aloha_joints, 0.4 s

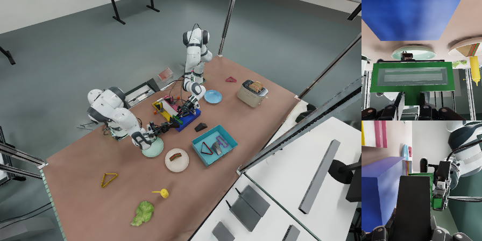R joints -6 27 20 -155 114 98 85, 327 -173 126, 22 98 0, 0 0 100, 45. L joints -75 24 23 -126 -138 127 -28, 330 -94 173, 6 -95 -30, 100 6 1, 22. Camera 871 -572 1204, -40 38 -83, 68 73 0
[-1.315, 0.416, 0.396, -2.198, -2.409, 2.209, -0.487, 0.26, -0.100, 0.477, 0.343, -2.707, 1.996, 1.702, 1.481, 0.53]

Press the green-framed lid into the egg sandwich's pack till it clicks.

[-1.317, 0.442, 0.389, -2.172, -2.425, 2.201, -0.492, 0.01, -0.100, 0.479, 0.345, -2.705, 1.992, 1.702, 1.481, 0.06]
